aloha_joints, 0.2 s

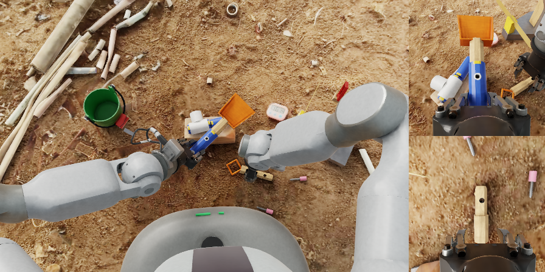R joints 21 75 -120 85 -90 27 -6, 343 -137 58, -1 -2 -100, -95 30 1, 55. L joints 9 -40 69 -110 -70 24 -23, 395 32 209, 41 -45 -79, -74 -67 0, 32. Camera 148 25 1255, 26 0 -97, -2 -100 0
[0.155, -0.693, 1.196, -1.915, -1.220, 0.419, -0.405, 0.33, 0.367, 1.313, -2.090, 1.484, -1.562, 0.478, -0.111, 0.57]

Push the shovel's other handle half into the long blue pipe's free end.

[0.155, -0.693, 1.196, -1.915, -1.220, 0.419, -0.405, 0.00, 0.331, 1.326, -2.093, 1.437, -1.571, 0.464, -0.099, 0.58]
